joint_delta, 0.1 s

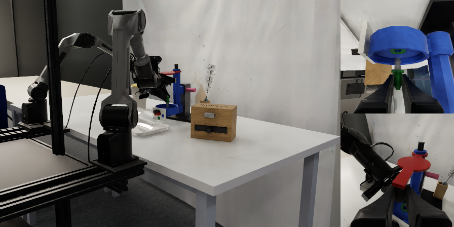R joints 29 103 -45 -6 -47 2, 389 1 191, 76 63 -12, 64 -77 2, 17. L joints -15 125 -91 -67 55 -72, 458 36 110, 18 -79 -58, 98 18 6, 14. Camera -523 -1103 349, 65 73 -20, 75 -66 0

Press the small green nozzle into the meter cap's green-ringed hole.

R516507487514512496483 L499500498493502505486
